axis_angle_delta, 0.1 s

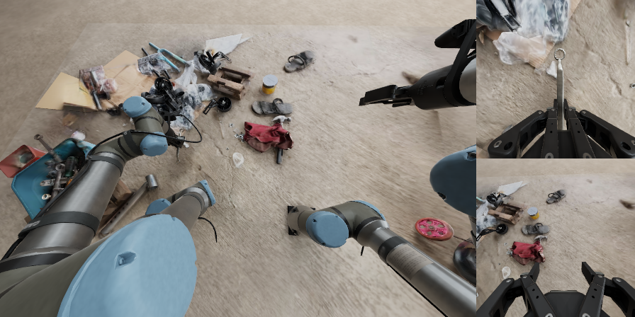R 370 -369 432, 49 0 -87, 0 -100 0, 87. L 332 361 105, 0 0 -100, 10 -99 0, 14. Camera 74 -1 760, 30 5 -95, 7 -100 -3

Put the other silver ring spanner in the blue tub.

right gripper: 8.7
left position: -2.5 4.4 5.4; rotation: 0.00 -0.10 1.00 5.3; gripper: 0.0
